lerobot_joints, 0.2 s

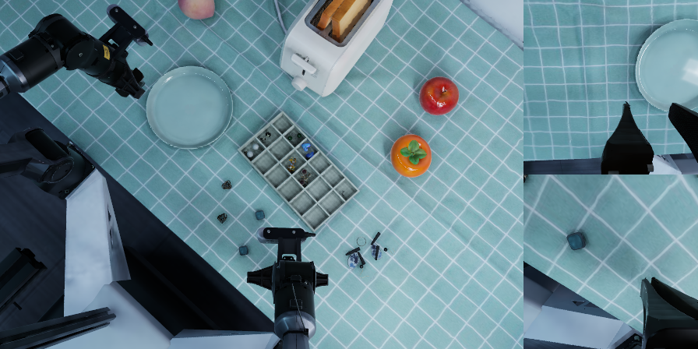R joints 39 78 -27 2 44 -3, 129 -186 30, -2 -1 -100, 64 -77 0, 4. L joints 0 66 -41 -2 57 1, 214 289 122, 23 -1 -97, -4 -100 0, 48. Camera 113 -146 1030, 14 13 -98, 66 -75 -1
{"right_j1.pos": 38.8, "right_j2.pos": 77.7, "right_j3.pos": -27.5, "right_j4.pos": 2.1, "right_j5.pos": 44.1, "right_j6.pos": -3.5, "right_grip.pos": 4, "left_j1.pos": 0.2, "left_j2.pos": 65.7, "left_j3.pos": -41.5, "left_j4.pos": -2.3, "left_j5.pos": 56.9, "left_j6.pos": 1.1, "left_grip.pos": 49}

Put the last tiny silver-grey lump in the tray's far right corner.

{"right_j1.pos": 31.1, "right_j2.pos": 80.4, "right_j3.pos": -41.6, "right_j4.pos": 1.8, "right_j5.pos": 55.6, "right_j6.pos": -10.8, "right_grip.pos": 0, "left_j1.pos": 0.2, "left_j2.pos": 65.7, "left_j3.pos": -41.5, "left_j4.pos": -2.3, "left_j5.pos": 56.9, "left_j6.pos": 1.1, "left_grip.pos": 50}
